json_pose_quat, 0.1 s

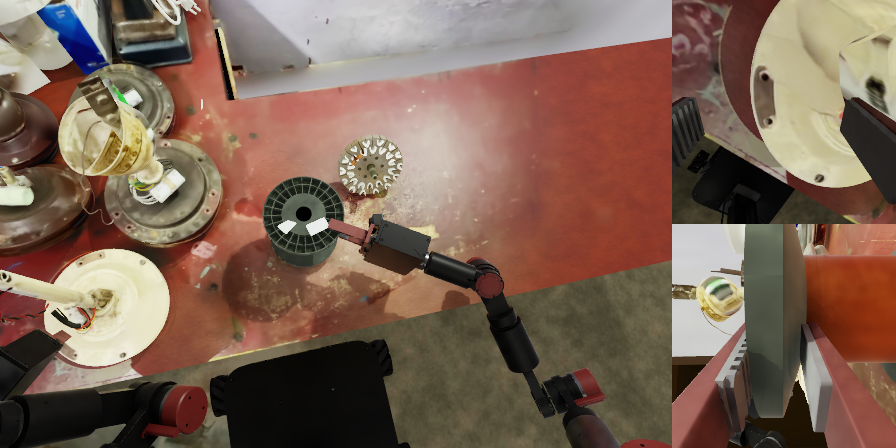R 459 -105 138, 53 85 -2, -1 -2 -100, 20. L 342 401 114, 35 0 -94, 61 -76 23, 70. Camera 267 2 852, 27 -15 -95, -21 -97 9
{"right": {"position": [0.459, -0.105, 0.138], "rotation": [0.672, -0.687, 0.199, -0.193], "gripper": 0.020}, "left": {"position": [0.342, 0.401, 0.114], "rotation": [0.064, 0.923, 0.341, 0.166], "gripper": 0.070}}

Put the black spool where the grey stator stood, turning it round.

{"right": {"position": [0.465, -0.093, 0.138], "rotation": [0.657, -0.669, 0.247, -0.246], "gripper": 0.000}, "left": {"position": [0.342, 0.400, 0.114], "rotation": [0.064, 0.923, 0.342, 0.166]}}
